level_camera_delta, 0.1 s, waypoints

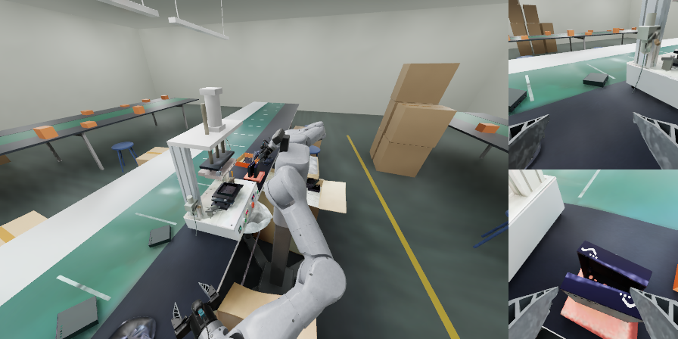R 34 673 1240, -67 74 -9, -8 5 100, 67. L -223 665 261, -67 26 69, 72 1 69, 83. Camera 857, 0 52 85, 100 0 0

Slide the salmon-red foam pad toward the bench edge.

R478498505500506491499
